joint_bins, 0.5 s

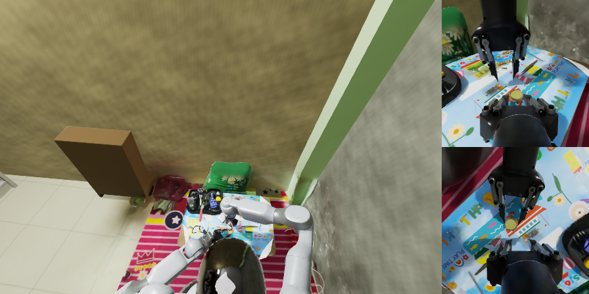R joints 32 74 -84 85 0 -20 -69, 485 -29 39, 9 -9 -99, 63 77 -1, 35. L joints 56 -54 10 -108 -26 29 5, 441 -18 12, 56 -63 -54, -74 -67 0, 33. Camera -43 26 1274, 70 4 -71, 9 -100 3

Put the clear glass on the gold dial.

125 147 128 78 124 181 129 93 128 128 128 128 128 128 128 73
